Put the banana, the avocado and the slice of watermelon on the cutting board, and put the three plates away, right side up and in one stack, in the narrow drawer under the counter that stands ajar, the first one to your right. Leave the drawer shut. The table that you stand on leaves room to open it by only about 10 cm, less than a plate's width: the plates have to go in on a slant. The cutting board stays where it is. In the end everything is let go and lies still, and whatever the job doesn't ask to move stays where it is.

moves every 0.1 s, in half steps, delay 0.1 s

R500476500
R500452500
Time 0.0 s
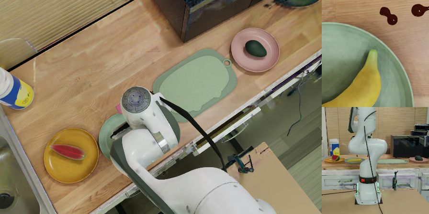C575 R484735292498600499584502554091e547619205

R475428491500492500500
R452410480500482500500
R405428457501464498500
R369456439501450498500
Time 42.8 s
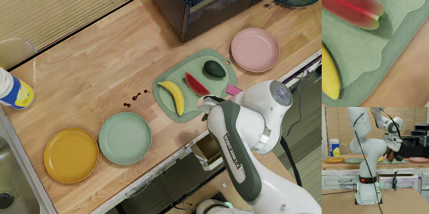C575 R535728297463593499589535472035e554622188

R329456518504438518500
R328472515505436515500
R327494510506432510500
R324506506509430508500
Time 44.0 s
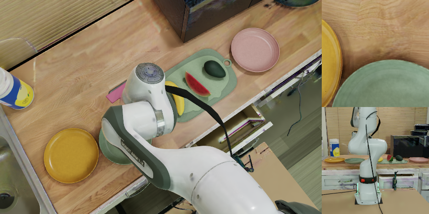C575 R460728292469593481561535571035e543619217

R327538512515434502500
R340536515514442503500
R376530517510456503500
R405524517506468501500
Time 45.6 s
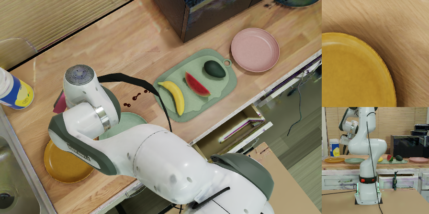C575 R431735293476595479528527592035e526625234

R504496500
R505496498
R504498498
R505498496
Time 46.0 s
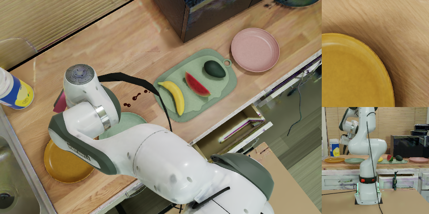C575 R431735294476595479528527592035e526625234

R505498496
R504498498
R504496498
R495498502
R485500505
R472510509
R458522513
R461542508
R466560504
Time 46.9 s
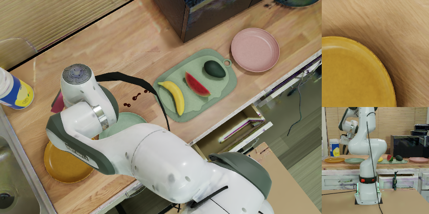C575 R428735294476595479526527593035e524626235

R472564500
R477560501
R478548502502506504500
R481540501502506504500
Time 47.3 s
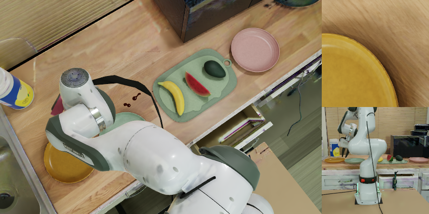C575 R427743293478595477526528592035e521628238

R484528500502504504495
R486520501502504504495
R486514501502504504493
R487512502502504504493
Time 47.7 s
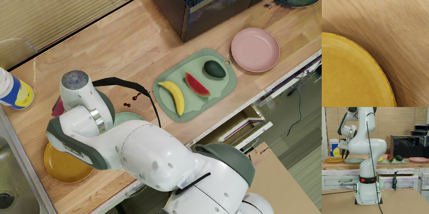C575 R426745293478595477526528592029e520629239

R487510502502504504493
R487510502502504504493
R491510500502504504493
R494510499501504503493
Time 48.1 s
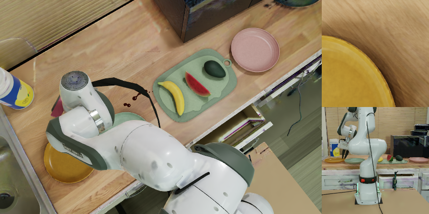C575 R425746293477595479526527593018e520629239

R498506499499504502493
R500500500497504501494
R502498501497504501495
R503498502500502500495
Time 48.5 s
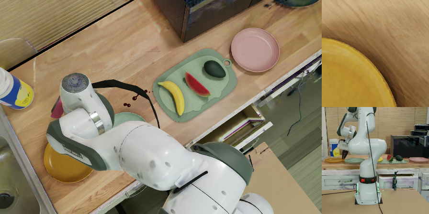C575 R424747293476595479527528592010e519630240

R503498502500502500495
R503500502500500500495
R503500499500500500506
hold
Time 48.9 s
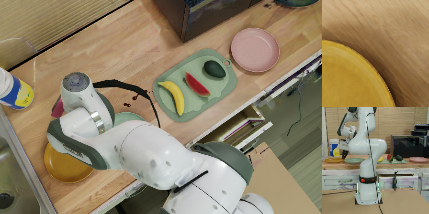C575 R424747293475595479528528592010e520630240

hold
hold
R503488499501500498490
R503474499
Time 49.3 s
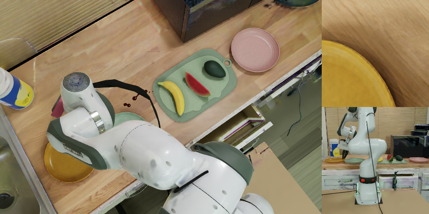C575 R424747293475595479528528592009e520629240

R503440499
R503408499
R514382496
R524370495498502495493
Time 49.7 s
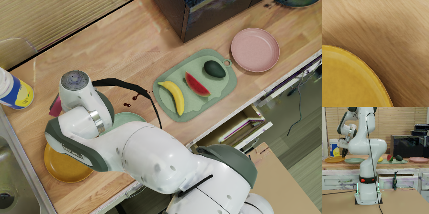C575 R424739293474594480528528592007e523627237

R554380494496510491494
R579396490495518488494
R618422487493526484494
R649444481492534482494
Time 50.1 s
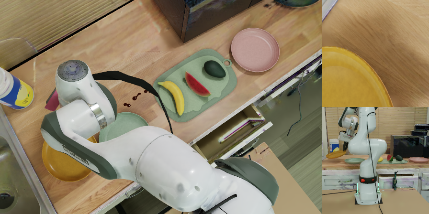C575 R431723293475595480536528589007e530623229

R673460474491540479494
R685466470490544478494
R689466467490546478494
R688466464490548478494
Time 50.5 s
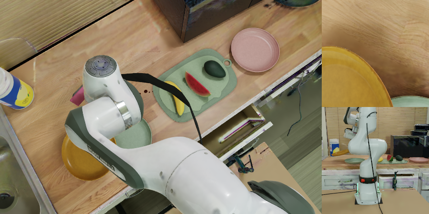C575 R456720292480596480557528577007e541620218

R686464463491550479494
R684464464491550479494
R682464463491550479494
R679464464489550480494
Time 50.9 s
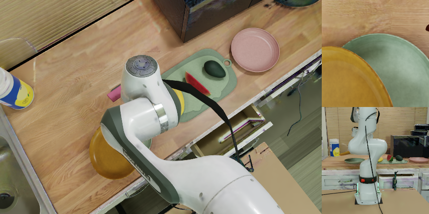C575 R480717290484597480575525561007e549619207

R679466464489550480494
R677466465489552480494
R676466466490552481494
R673466467490550481494
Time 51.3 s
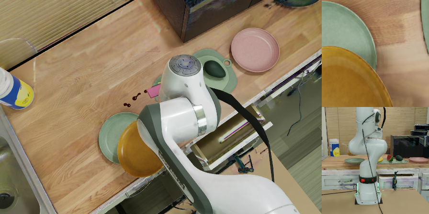C575 R507714287489597478591519538007e555621194

R671466466490550481494
R671466466489550480494
R670468468488550481494
R669468470488550481494
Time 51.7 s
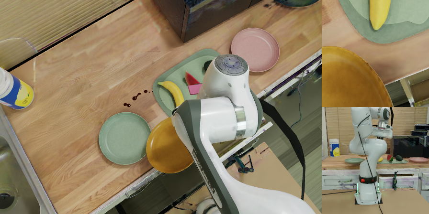C575 R536710284493597476599509509007e555623184

R668468471488548481494
R667468473488548481494
R661474479488546481494
R659478487487546483494
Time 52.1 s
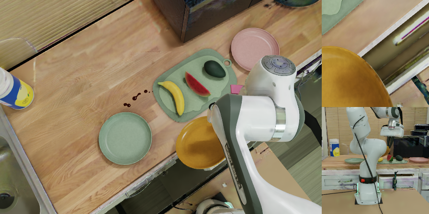C575 R562709280496596474599500484007e553624182

R652498499485546482494
R646516510484546484494
R632534522484544484494
R624544533484540484494
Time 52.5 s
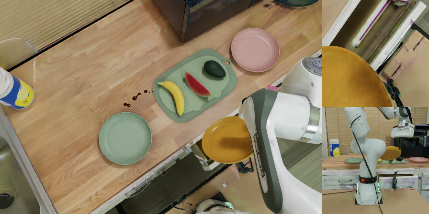C575 R583711279497596471592492462007e552622187

R597536532486532488494
R575526529487524490494
R549508523491514492494
R534496517494508494494
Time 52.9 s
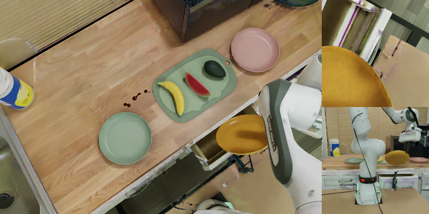C575 R593718281496594467586486451007e552620198

R523488513496504495494
R520484509
R518484508
R517486507
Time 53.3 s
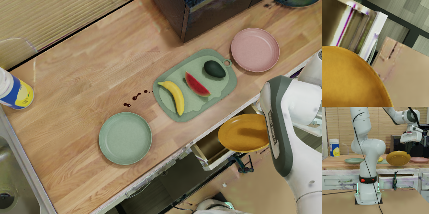C575 R595718282497594466585485450007e553619201

R513488505
R508492502
R503496499
R498498496
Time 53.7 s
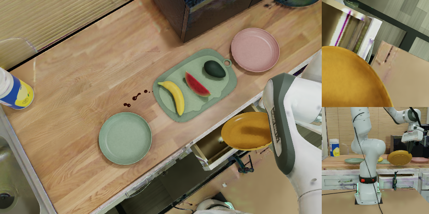C575 R597717283498594466584483449007e553619202

R495498497
R495498497
hold
hold
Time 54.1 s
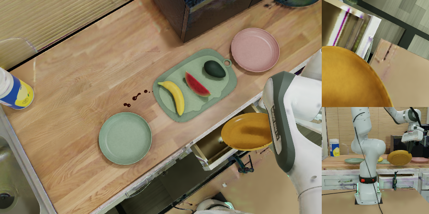C575 R596717283498594465585483449007e553619203

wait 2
R500516500498498499494
R501532498495496497494
R502564501490492494494
R501594503486490492494
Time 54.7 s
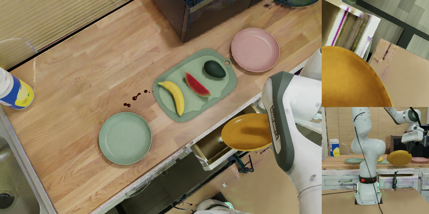C575 R597719282499593462585481451007e554619205

R498616512489490491494
R495624520491490492494
R491624527497492498494
R488620533502492501494
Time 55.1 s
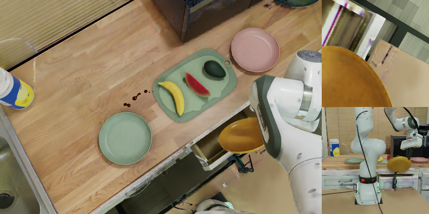C575 R596734284504590457587475457007e555619215

R484616537510494506494
R476614542516496512494
R470610545527498518494
R467606546531496522494
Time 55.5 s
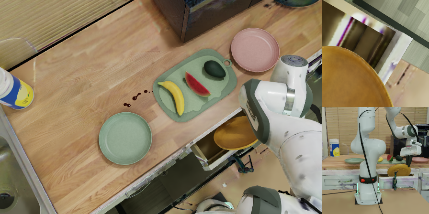C575 R594749291503592462588479457007e556620226

R468600544539494524494
R469594542544492527494
R475582536550490526494
R480572528551488524494
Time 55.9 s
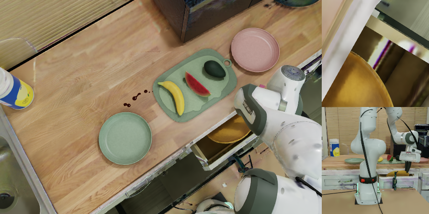C575 R589762298493597477590496457007e556621231

R488556516547486518494
R495546509545484514494
R500538504542484510494
R502532501540484507494
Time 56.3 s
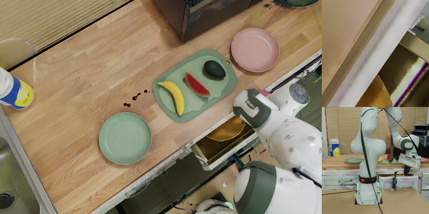C575 R586770303482598499592516464007e557622235

R505530498540482502494
R506530494538480498494
R509532492535478495494
R514534487533476491494
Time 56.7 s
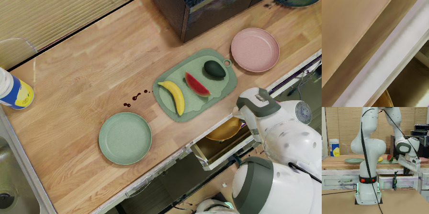C575 R584773306475595519593529479007e556623238

R517536487529474485494
R517538487525474480494
R519538488517476478494
R519534488511480476494
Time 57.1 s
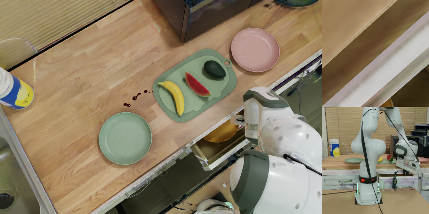C575 R582777307475592531596527496007e556625241

R523526488505488480494
R525520484502494485494
R526514483500500488521
R527512481500502488521
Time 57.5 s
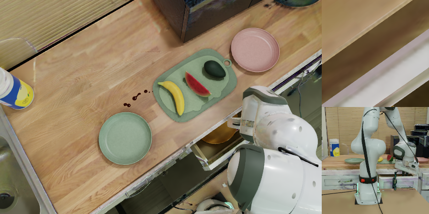C575 R582779308477592532597523503012e556626244

R528510479499502490514
R526510478497502489500
R521510480498502492500
R512508484
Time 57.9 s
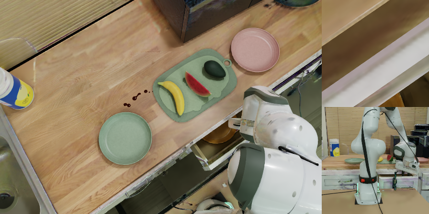C575 R585780307481593532598520502026e556626244

R503506486
R499502490
R498498495
R498496499
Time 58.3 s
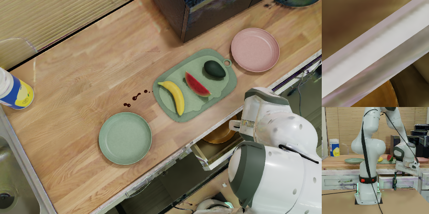C575 R586781305482593532598519501026e557626245

R497496501
R497496501
R497496501
R498496499
R498496499
R498496499
R499496502
R499496502
R499496502
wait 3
